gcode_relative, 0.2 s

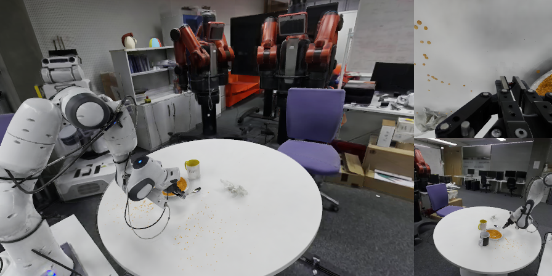R 572 -34 42, 53 0 -85, -2 100 -2, 12. Camera 54 -758 748, 65 64 -41, 68 -73 -7

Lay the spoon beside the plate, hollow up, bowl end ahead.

G91 G1 X-0.8 Y-0.1 Z-5.9 A0.2 B-0.4 C-0.2 S0.0
